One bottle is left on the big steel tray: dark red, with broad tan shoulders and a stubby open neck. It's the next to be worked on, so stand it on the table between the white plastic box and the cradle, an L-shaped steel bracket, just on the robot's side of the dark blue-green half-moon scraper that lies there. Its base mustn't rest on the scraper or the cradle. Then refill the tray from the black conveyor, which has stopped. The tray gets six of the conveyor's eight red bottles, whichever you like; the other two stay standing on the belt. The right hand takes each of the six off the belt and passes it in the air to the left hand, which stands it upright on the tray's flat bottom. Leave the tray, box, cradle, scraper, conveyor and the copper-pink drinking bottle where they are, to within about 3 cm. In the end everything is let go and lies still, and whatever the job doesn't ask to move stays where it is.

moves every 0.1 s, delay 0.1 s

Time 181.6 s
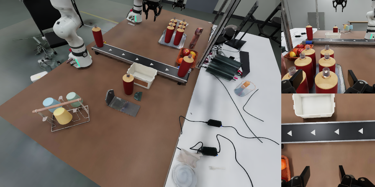C554 R521598489500600500409500542060e401528472 L611629652466526410407500536089e540537715

L501501498
hold
hold
hold
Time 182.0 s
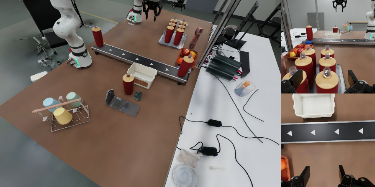C554 R521598489500600500409500542060e401528472 L612629651465525410407500536089e541537715

hold
hold
hold
hold
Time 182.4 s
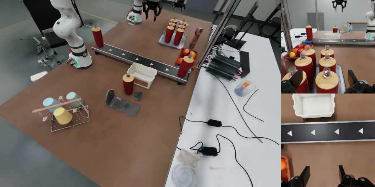C554 R521598489500600500409500542060e401528472 L612629651465525410407500536089e541537715

hold
hold
hold
hold
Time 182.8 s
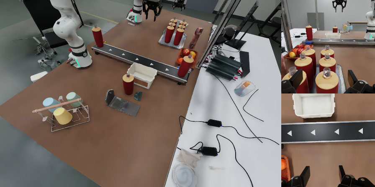C554 R521598489500600500409500542060e401528472 L612629651465525410407500536089e541537715

hold
hold
hold
hold
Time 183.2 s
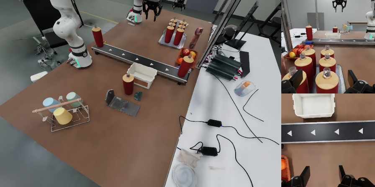C554 R521598489500600500409500542060e401528472 L612629651465525410407500536089e541537715

done
